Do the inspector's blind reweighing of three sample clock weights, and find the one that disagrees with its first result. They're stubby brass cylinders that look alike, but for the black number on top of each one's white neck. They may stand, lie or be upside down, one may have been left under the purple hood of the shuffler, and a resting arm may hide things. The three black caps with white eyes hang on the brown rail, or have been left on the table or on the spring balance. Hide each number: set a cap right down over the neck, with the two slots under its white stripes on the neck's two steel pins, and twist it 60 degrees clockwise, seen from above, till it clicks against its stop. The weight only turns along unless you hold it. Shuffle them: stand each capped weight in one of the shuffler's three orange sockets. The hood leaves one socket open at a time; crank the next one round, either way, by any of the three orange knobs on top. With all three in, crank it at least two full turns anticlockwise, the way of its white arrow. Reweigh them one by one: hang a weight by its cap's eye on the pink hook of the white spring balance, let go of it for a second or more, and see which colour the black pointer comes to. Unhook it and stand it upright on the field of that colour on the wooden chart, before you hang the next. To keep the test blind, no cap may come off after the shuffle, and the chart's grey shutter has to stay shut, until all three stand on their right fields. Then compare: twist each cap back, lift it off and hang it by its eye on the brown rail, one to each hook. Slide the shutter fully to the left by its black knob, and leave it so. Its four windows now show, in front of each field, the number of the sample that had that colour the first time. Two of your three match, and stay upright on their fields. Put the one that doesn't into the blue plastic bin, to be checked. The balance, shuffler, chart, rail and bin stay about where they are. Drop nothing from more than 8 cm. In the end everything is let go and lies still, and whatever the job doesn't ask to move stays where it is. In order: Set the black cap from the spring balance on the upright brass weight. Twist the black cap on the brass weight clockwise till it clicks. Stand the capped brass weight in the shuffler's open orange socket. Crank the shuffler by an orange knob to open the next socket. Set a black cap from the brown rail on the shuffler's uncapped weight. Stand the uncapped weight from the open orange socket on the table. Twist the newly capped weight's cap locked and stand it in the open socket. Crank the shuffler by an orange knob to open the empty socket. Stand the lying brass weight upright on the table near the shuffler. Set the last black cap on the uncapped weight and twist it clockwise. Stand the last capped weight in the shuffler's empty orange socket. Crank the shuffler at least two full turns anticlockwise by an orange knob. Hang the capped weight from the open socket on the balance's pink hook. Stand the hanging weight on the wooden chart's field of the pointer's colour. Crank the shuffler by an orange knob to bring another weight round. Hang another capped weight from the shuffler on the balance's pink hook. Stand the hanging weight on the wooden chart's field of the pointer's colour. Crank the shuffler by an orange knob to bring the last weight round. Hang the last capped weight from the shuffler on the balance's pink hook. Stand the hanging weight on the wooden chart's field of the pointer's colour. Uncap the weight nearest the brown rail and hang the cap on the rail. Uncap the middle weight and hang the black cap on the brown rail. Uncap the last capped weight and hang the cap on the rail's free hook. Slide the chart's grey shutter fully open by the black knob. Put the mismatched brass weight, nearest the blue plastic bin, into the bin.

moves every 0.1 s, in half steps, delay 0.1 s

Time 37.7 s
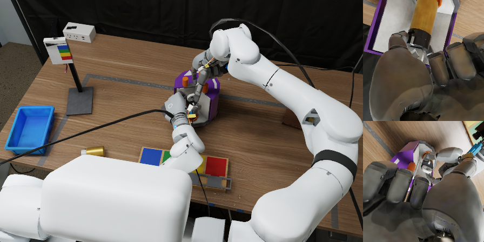C555 R514716432494595469500469405092e581655350 L509750446540576552422498563040e452717324

Re500488502
Re500488502
hold
hold
hold
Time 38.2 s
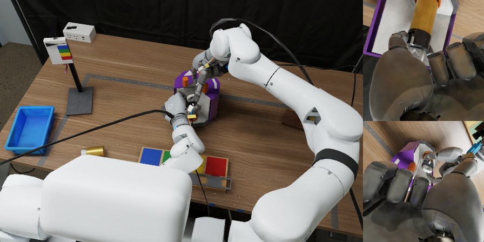C555 R514716432494595469500469405093e581654350 L509750446539576551422498563040e452717324

hold
L502506498
L502512498502500502490
L502512498
L499518496
L498518498
L498518498
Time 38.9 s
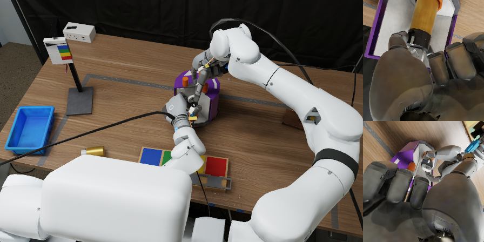C555 R514716432494595469500469405093e581654350 L510752446539575553423496563040e452717324

L497514496e491502508
L498506498e491500508
hold
L498504498
L498504498
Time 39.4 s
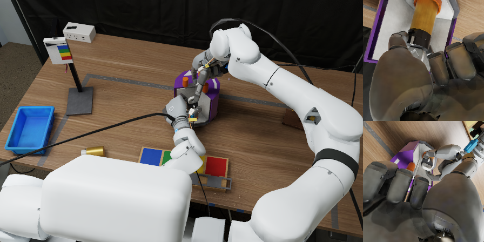C555 R514716432494595469500469405093e581654350 L510753446539576552422497563040e452717324

L498504498
L498504498
hold
L498502500500500500514
L498502500500500500511
L500502498498500500508
L500502498
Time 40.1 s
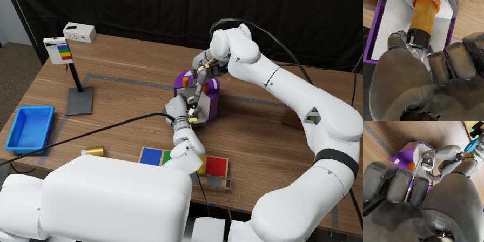C555 R514716432494595469500469405093e581654350 L509753446539576552422496563045e451717324

L502498500
hold
hold
L484488478
L468476457
L473482460
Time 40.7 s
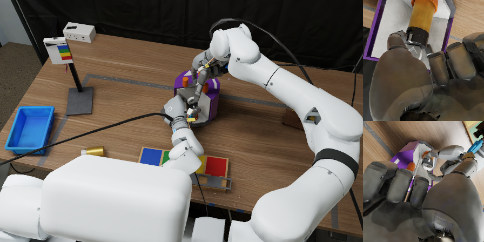C555 R514716432494595469500469405093e581654350 L507751443539576552422497563045e449718323

L474484458
Re500484502 L465476449
Re500482502 L471482460
R505528505 L491494481
R505560507 L499500494e509500482
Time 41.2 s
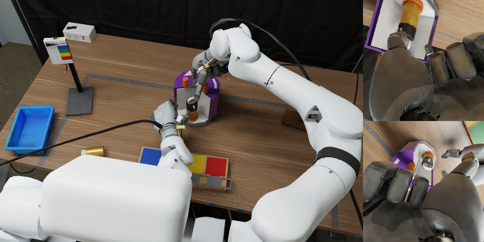C555 R514716432494595470500470405093e582653349 L500747434539576552422497563045e442722315

R507578503 Le513500481
R522552498 L501506496
R540520497 L498506498
R551502513
R551498524
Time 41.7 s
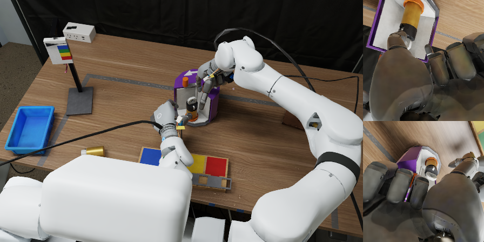C555 R519727433494595469501469405093e583657348 L500747433539576552423497563045e443722313

R543498535
R540498544 Le512498486
R525496552 Le513498483
R510496557 L504506497
R496496558
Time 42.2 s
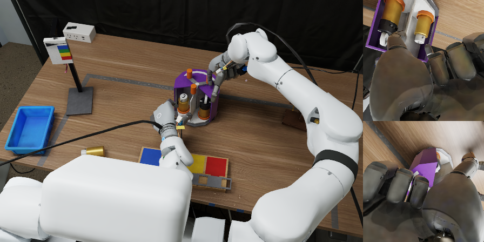C555 R528727442494595469501469405093e580656350 L500747433539576552422497563045e444722312

R487496555
R483496540
R486496527
R493498516
R495496509 Le508498488
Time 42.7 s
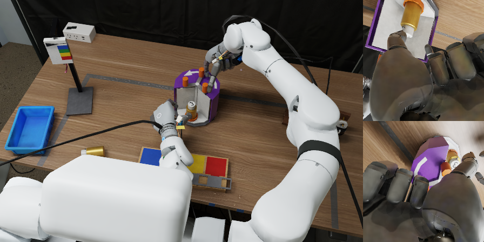C555 R525727451494595469500469405093e571655356 L500747434539576552422497563045e445722311

R502466502 Le510498488
R505438495 L500504498
R506422497
R529450493507510503500
R554478486511520504500
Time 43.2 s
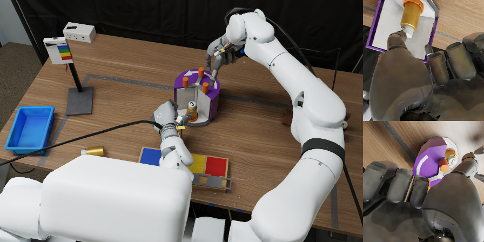C555 R527717450493595469499469405093e574652355 L500747433539576552422497563045e446721310

R561498479509522505500
R555502476509522505500
R555500476511522504500
R555500478511520504500
R553500479509520505500
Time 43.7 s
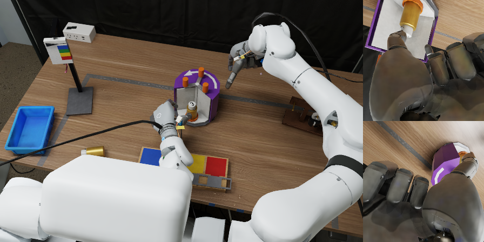C555 R544716446485597480480478405093e589653343 L500747434539576552422497563045e446721310

R557502478511522504500
R555502478509522505500 Le507498491
R555506476509522505500 Le508498490
R557506478511522506500 L502504498
R555508478509522505500
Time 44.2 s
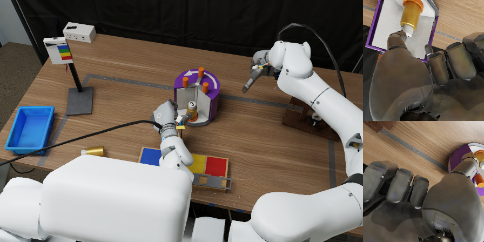C555 R559716441480598493461486409093e599655330 L500747434539576552422497563045e447721309

R557510476509522505500
R557510476509522505500
R559512478509522505500
R555512478509522505500
R561514475509524505500
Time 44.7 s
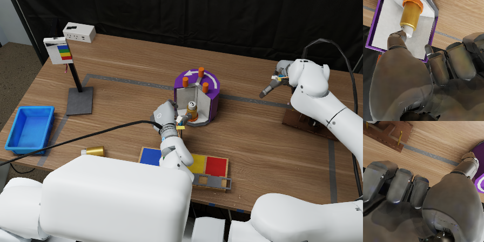C555 R575718436477597507444492418093e605657318 L500747433539576552422497563045e447721309

R557516478509522505500e511514458
R557518478509522505500e509514458
R559520476509524507500
R561520477509522505500
R561522477509522503500
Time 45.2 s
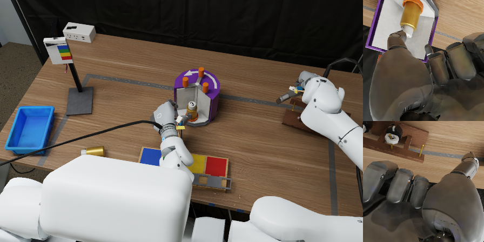C555 R591721431476595520428496431093e607658307 L500747433539576552422497563045e447721309

R561524477509524505500
R561526477509524505500
R563528477509522503500
R565532477509524503500
R565532477507524505500
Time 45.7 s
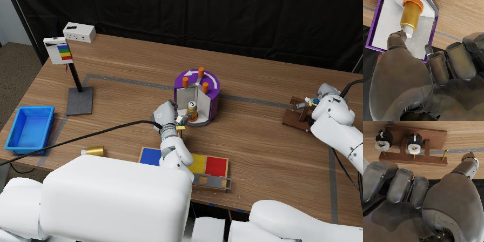C555 R606726426478592533416500446093e609658300 L500747433539576552422497563045e447721309

R565534477507524505500
R567534478509524503500e499518480
R567538476509524503500e497520480
R538528483505516503500
R540526483505516503500
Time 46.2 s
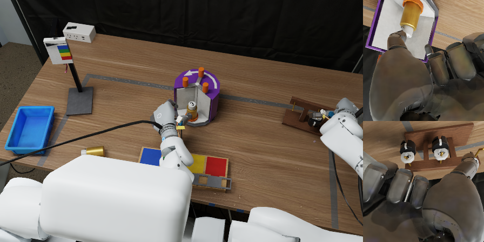C555 R622734421484588544407501463093e608661295 L500747433539576552422497563045e447721309

R552526483509520505500
R561536477509522503500
R544526482504516501500
R534520486503512504500
R531518491505512503500e497522492
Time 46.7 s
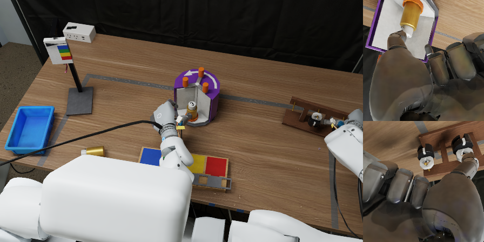C555 R632739417488585551403501476093e608663294 L500747433539576552422497563045e447721309

R532520486504512501500e495524493
R524518488505512503500
R521512490503510504500
R517510495502506502500
R515510495502506502500
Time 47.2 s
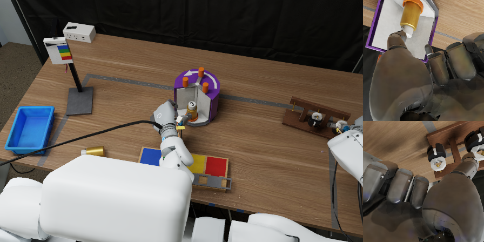C555 R638742416491583555401500484093e608666292 L500747433539576552422497563045e447721309

R513512494502506502500
R513510494502506502500e495524495
R513510494502508502500e493526495
R509508494500506502500
R506504497
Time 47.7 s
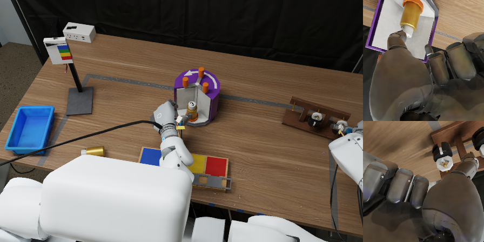C555 R641744415493582556401500488093e607669292 L500747433539576552422497563045e447721309

hold
hold
hold
hold
hold
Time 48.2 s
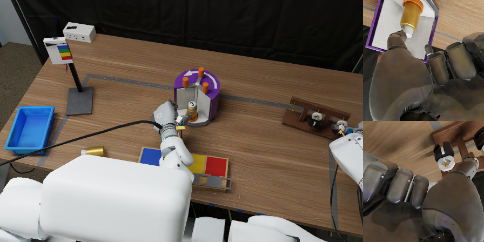C555 R642744414493582556401500489093e607669292 L500747433539576552422497563045e447721309

hold
hold
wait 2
R502500500500494500464 L500516502503496495500
R502500500500488500464 L500530502507494491500
R508500497500488500489 L498540498503496491500
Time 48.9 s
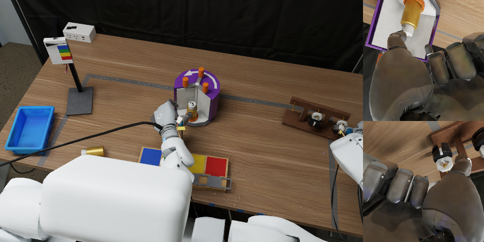C555 R641744415491582557401499486064e607669291 L501748434540574554422497562045e448721308

R508504497500490500500 L494534499501496496500
R506504497500492498500e498508488 L496524503503496495500e491502508
R503504495498494498500e496512489 L500520502503496495500e488504512
R502502498500496500500 L497512505
R504498499500494500500 L503508504504498497500
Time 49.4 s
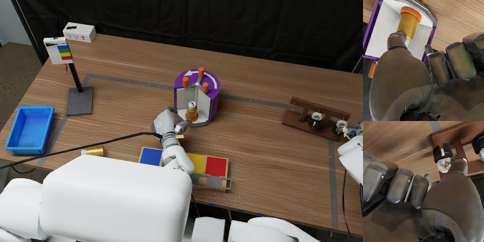C555 R642745415487582555402499478057e607668289 L500755434542570557419500559045e448721306

R502498500 L500508502
R510496498500484500500e500500486 L498506500
R510498500500470500500e499500482 Le484504513
R515500495500482498500 Le484504513
R513502494 L499490504
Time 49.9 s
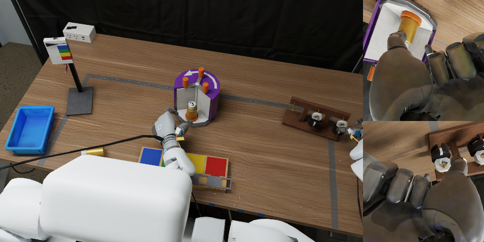C555 R643745415479582553407499465057e607668287 L500757434543570558419501558045e447721307

L502494502
hold
hold
hold
hold
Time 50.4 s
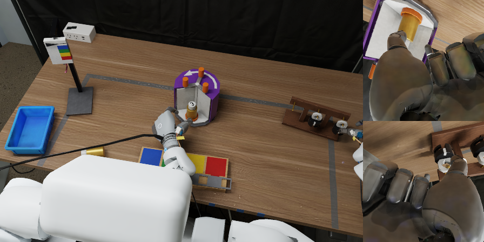C555 R644745415479582553407499464057e607668286 L501756434542569558419500559045e446721308

hold
hold
hold
R496516511 L516510520
R492530522500498500500 L527518536
R486536523 L529516540
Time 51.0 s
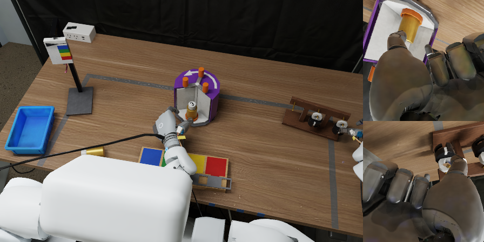C555 R644746416479583552407500463057e607670287 L502758436542569559419500559045e447721310

R489528518500498502500 L522514533
R494514511e489534504 L513508518
R495512509e488534502 L511508514e499496527
R497512509 L511508516e499496529
R497514509 L511504518
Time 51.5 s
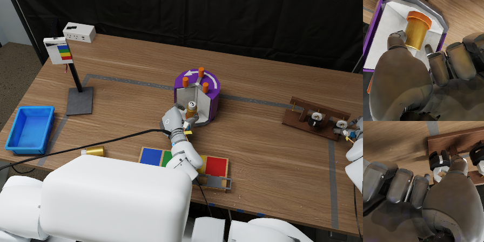C555 R642752419478583552408500462057e604678290 L507761442543569558419501558045e451718318

R497512509 L511506514
R493512509 L510508510
R493510509 L508506511
R493510507 L510506510
R495510505e492518503 L508506511
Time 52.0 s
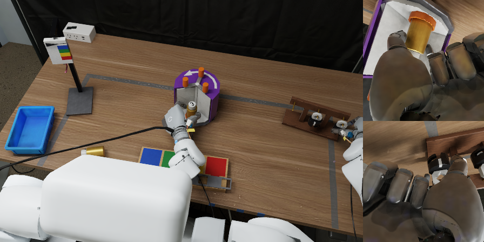C555 R641754421478582552408500462057e603681291 L509762446542569559419500559045e453717322

R497508505e492516501 L505504505
hold
hold
hold
hold
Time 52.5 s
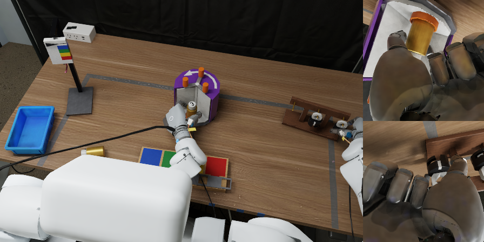C555 R641755422478582552408499462057e602683292 L510762447542569559419500559045e454716323

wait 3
R500500500500500500460 L500500500500500500460
R500500500500500500460 L500500500500500500460
R500500500500500500463 L500500500500500500465
R500500500500500500463 L498500500500500500465
R500500500500500500463 L498500500500500500465
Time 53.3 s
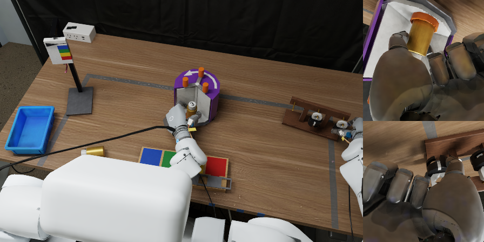C555 R641755422478582552408499462041e602683292 L510762446542569559419500558038e454716323

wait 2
R500492498 L500482500
R497484496 L500464500
R497484492 L484458478
R494490491 L468464457
R494496489 L459476442
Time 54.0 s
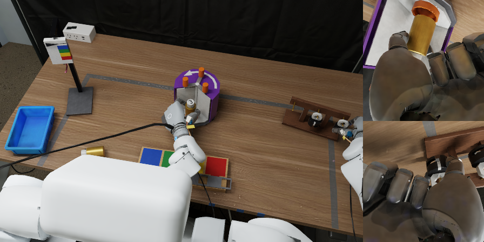C555 R641753421478582552407499462041e603682290 L507757444542569558419500558038e452718320

R495498495 L477484461
R494492491 L467492487
R493486485e500500478 L444498506
R493486483e500502476 L435500509502498502490
R490490477 L433498510
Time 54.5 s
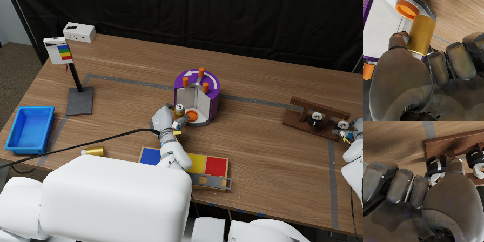C555 R640751418478583552408499462041e603681287 L496756439542570558419500559038e442722313

R487494472 L435498509502498500490
R487496474 L435498509
R473496462500498500490 L452514506502496502490
R457494449500496500490e496492442 L465528506
R449498440500494500490e492500432 L466540504e476502502
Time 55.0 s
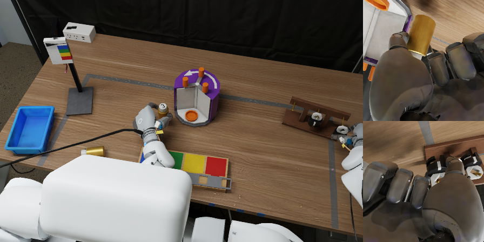C555 R635750411478582553408500462041e604678279 L483758441541569559418500557038e434724311

R440496456500492502490 L474536502e480502503
R432492473500490500490 L489526504
R426488484500490500490 L500522502
R424490495500490500490e493512481 L500510502
R424490507500488500490e493518493
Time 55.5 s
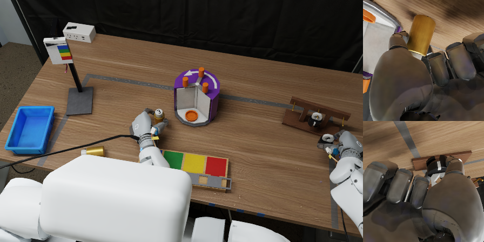C555 R620748402474582550411499455041e603677269 L479766441540570560418499557038e431724311

R422488516500488502490
R451490511502492500490
R449494513502492500490
R438492517500492500490
R421490522500488500490
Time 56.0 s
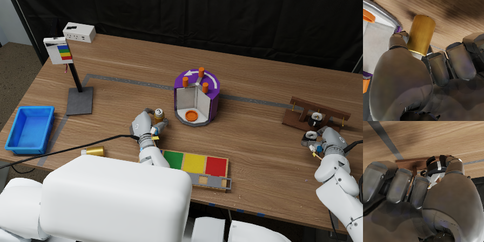C555 R606746405471582549414499449041e602680269 L479766441540569560418499557038e431724311

R450490515500492500490e496516511
R451494513500492500490e493520509
R438494517500492502490
R421490522500488502490
R448492515500492500490
